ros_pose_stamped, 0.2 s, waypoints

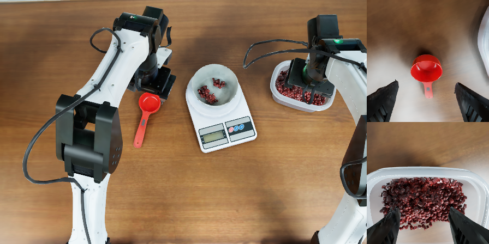R 427 -262 74, 20 -8 -98, -31 -95 1, 59. L 410 135 76, -9 4 -100, -32 -95 -1, 80. Camera 31 35 904, 34 1 -94, -1 -100 -2
right_pose: {position: {x: 0.4268, y: -0.2619, z: 0.0737}, orientation: {x: 0.981, y: -0.158, z: 0.107, w: 0.021}}
right_gripper: {position: 0.0591}
left_pose: {position: {x: 0.4099, y: 0.1350, z: 0.0759}, orientation: {x: -0.985, y: 0.164, z: 0.045, w: 0.012}}
left_gripper: {position: 0.0802}

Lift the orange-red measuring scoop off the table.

right_pose: {position: {x: 0.4271, y: -0.2620, z: 0.0741}, orientation: {x: 0.983, y: -0.151, z: 0.106, w: 0.022}}
right_gripper: {position: 0.0605}
left_pose: {position: {x: 0.4026, y: 0.1376, z: 0.0400}, orientation: {x: -0.987, y: 0.157, z: 0.037, w: 0.010}}
left_gripper: {position: 0.0796}
